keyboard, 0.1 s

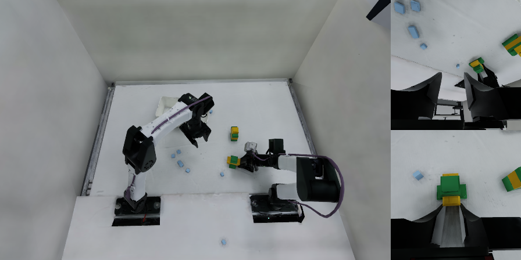R 213 942 370, -87 43 23, 26 1 97, 29. L 11 809 422, 4 100 3, 81 -4 59, 48. Camera 961, -1 86 51, 100 1 0

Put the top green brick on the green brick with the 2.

R> x29 L> d8 f2 w1 q1
